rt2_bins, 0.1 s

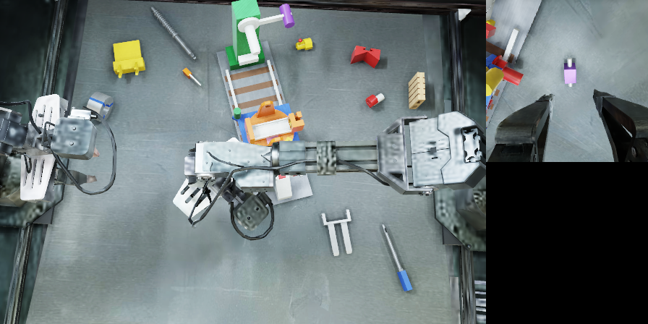R -7 70 72, 2 0 -100, -76 64 -1, 40. L -17 253 218, -2 -48 -88, 100 0 -2, 33. Camera -184 7 948, 25 1 -97, 5 -100 1

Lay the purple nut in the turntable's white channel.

0 128 128 128 128 128 128 99 128 128 128 128 128 128 122
